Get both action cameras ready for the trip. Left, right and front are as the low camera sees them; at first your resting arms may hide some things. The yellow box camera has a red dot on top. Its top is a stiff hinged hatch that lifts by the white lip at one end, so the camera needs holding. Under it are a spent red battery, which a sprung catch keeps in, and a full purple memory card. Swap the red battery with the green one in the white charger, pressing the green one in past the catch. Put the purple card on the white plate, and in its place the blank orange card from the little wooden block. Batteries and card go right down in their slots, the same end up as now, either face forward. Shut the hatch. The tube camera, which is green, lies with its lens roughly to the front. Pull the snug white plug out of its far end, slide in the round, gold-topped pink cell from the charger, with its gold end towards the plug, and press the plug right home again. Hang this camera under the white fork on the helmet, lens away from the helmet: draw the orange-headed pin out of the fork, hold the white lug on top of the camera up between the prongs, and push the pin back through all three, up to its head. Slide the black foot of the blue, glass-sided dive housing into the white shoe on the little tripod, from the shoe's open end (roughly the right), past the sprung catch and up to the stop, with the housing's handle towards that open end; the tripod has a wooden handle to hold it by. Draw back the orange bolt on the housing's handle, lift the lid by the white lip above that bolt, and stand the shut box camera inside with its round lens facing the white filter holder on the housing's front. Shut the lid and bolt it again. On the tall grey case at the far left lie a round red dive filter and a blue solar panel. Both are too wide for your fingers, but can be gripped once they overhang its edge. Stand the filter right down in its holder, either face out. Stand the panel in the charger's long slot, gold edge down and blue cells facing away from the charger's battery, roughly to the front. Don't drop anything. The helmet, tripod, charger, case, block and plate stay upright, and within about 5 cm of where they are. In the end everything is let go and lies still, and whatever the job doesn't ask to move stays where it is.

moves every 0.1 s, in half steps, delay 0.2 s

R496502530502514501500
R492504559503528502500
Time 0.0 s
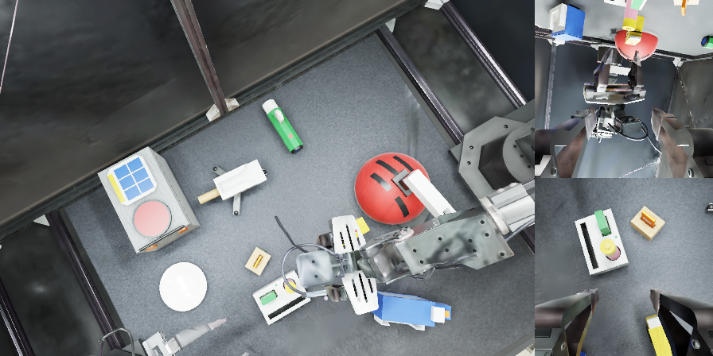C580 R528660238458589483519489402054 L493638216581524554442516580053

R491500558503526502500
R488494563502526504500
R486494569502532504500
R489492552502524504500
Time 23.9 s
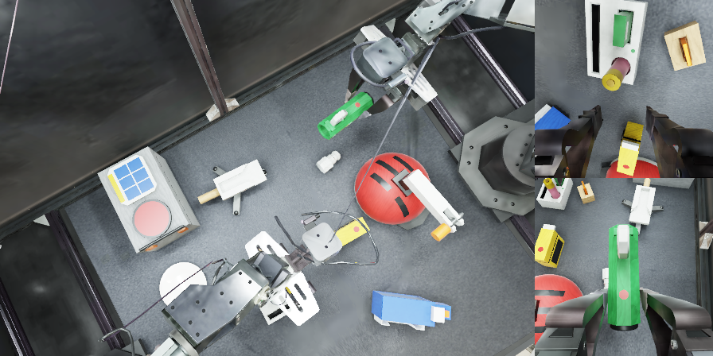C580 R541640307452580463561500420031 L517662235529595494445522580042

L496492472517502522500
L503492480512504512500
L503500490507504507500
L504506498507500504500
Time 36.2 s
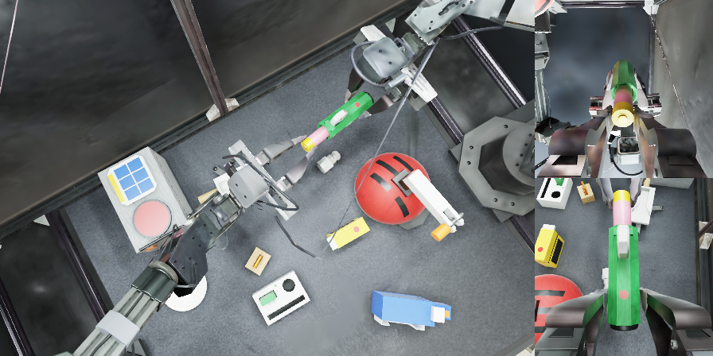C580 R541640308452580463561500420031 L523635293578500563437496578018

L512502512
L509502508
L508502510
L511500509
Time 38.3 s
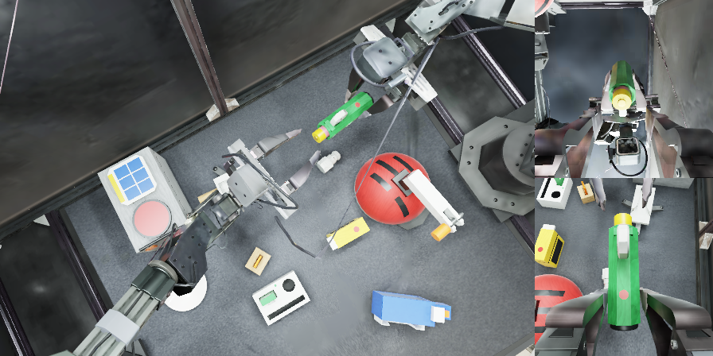C580 R541640308452580463561500420031 L522634293578501563437496578041

L524526496489500514505
L535560493488502516500
L529556494489502514500
L525562497487500513500
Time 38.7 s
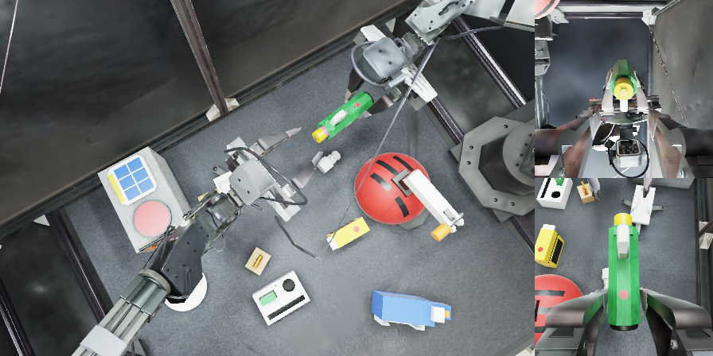C580 R541640308452580463561500420031 L522632293577509563437497578046

L522572499486500515500
L523584497483500516500
L514556499488500512500
L517556499490500513500
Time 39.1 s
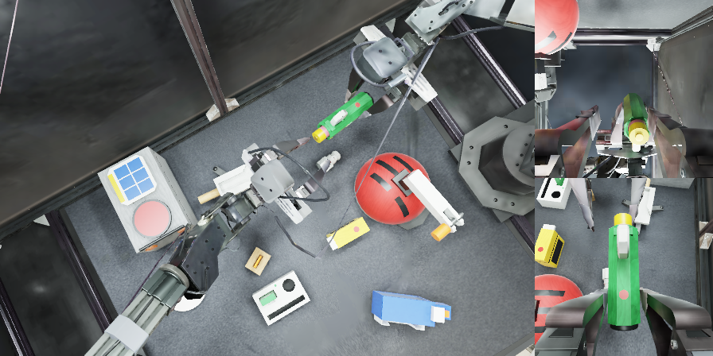C580 R541640307452580463561500420031 L528645292576522561438497578046

L521564501489500514500
L523578497486500515500
L521572496488500512500
L516562500490500508500
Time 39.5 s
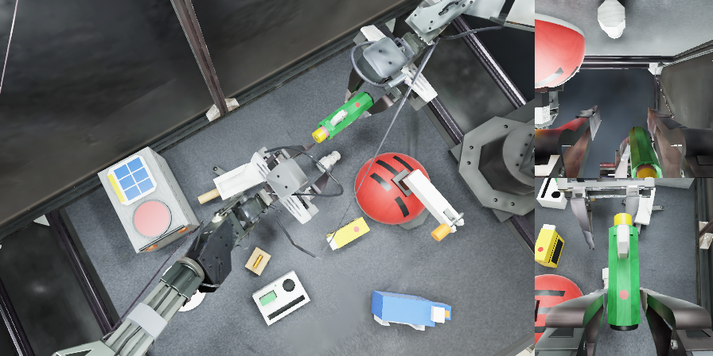C580 R541640307452580463561500420031 L531654292574531560438498578046

L515550502493500507500
L510538503494500506500
L508530502
L505526503
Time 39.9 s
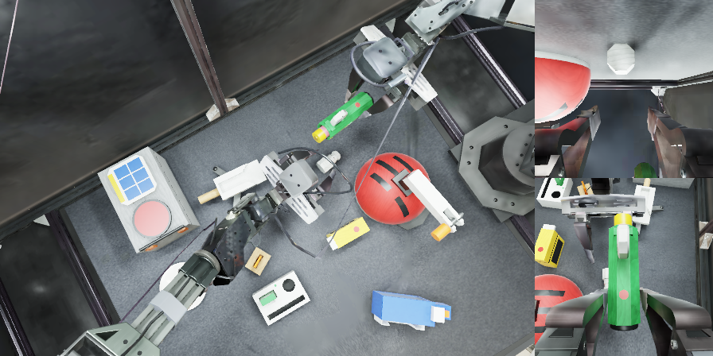C580 R541640307452580463561500420031 L534667292572540557438499579046

L504522500
L506516501
L503514502
L503512502
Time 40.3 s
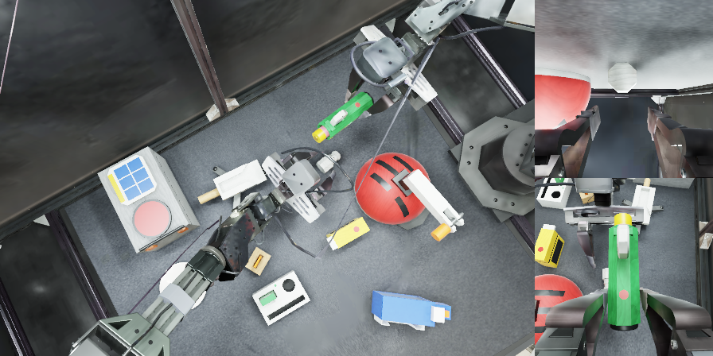C580 R541640307452580463561500420031 L535672292571542557438500578046

L505514503
L504508500
L503504499
hold
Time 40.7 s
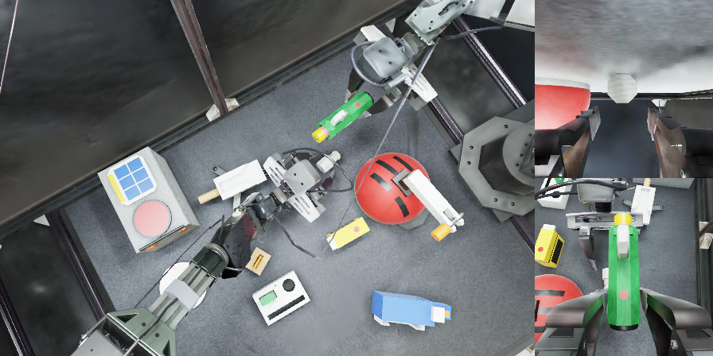C580 R541640307452580463561500420031 L536675293571542556438500578046

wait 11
L502508501
L503516502
L505522503499498502500
L505518503
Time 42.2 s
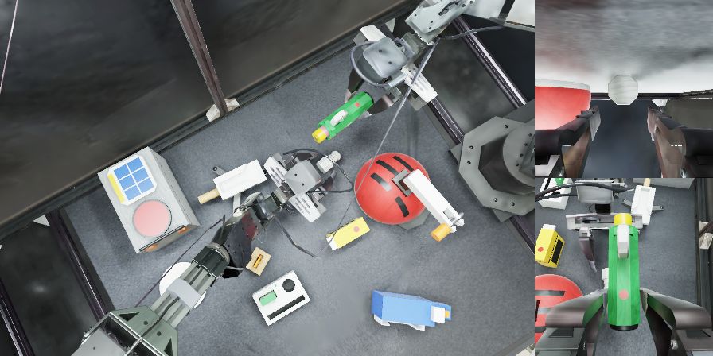C580 R541640307452580463561500420031 L536675293571541556438499579046

L503516502
L502518504
L502520504
L502520504
